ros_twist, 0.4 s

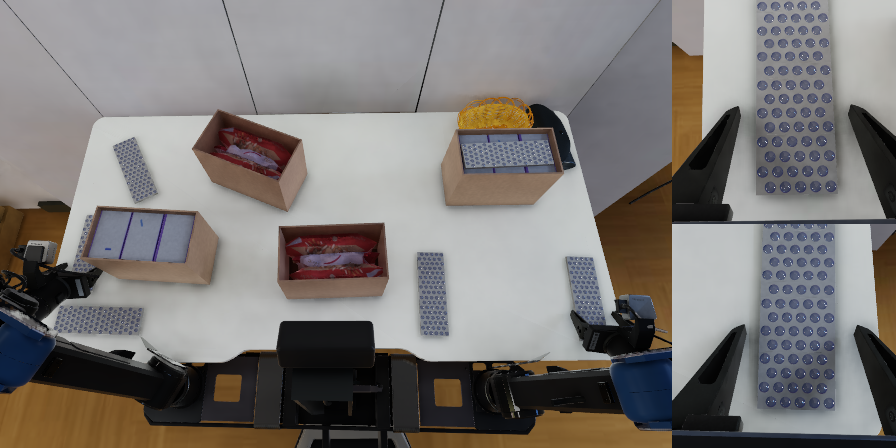R 144 -517 20, 71 -2 -70, -3 -100 0, 80. L 228 545 19, 71 0 -71, 0 -100 1, 79. Camera -12 -16 861, 38 2 -92, 2 -100 -2

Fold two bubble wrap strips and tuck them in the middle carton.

right_twist: {linear: {x: 0.000, y: 0.000, z: -0.024}, angular: {x: 0.00, y: 0.00, z: 0.00}}
right_gripper: {position: 0.080}
left_twist: {linear: {x: 0.000, y: 0.000, z: -0.022}, angular: {x: 0.00, y: 0.00, z: 0.00}}
left_gripper: {position: 0.080}
